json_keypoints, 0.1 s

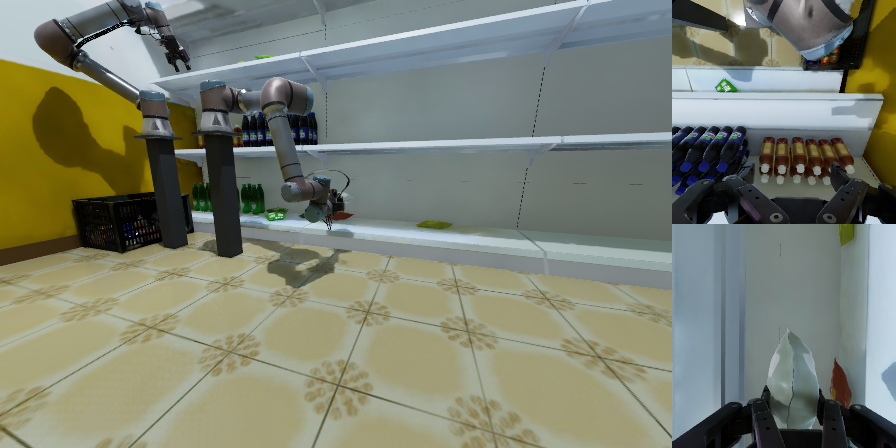R 223 -754 -777, 100 2 9, 9 0 -100, 48. L 262 271 -36, 47 1 -88, 0 100 1, 87. Camera -991 -1208 -608, 91 35 -23, 36 -93 0
{"right": {"points": [103.1, -756.8, -787.3, 219.7, -754.5, -743.2, 225.5, -754.4, -810.9]}, "left": {"points": [205.7, 269.2, 70.1, 261.5, 324.6, -35.3, 261.8, 217.1, -36.8]}}

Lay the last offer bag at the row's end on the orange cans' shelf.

{"right": {"points": [59.1, -762.7, -680.0, 175.2, -756.9, -634.8, 181.6, -756.7, -702.6]}, "left": {"points": [205.7, 269.2, 70.1, 261.5, 324.6, -35.3, 261.8, 217.0, -36.8]}}
